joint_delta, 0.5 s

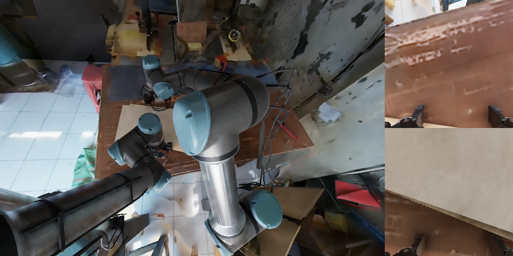R joints 106 -50 85 -124 -90 10, 628 11 5, -1 0 -100, -10 100 0, 88. L joints 35 -79 134 -145 -90 -39, 342 42 3, 2 0 -100, 28 96 0, 88. Camera 81 -1 757, 43 -19 -89, -21 -97 10

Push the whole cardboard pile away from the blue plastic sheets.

R506508488506495499500 L481535449512502393500
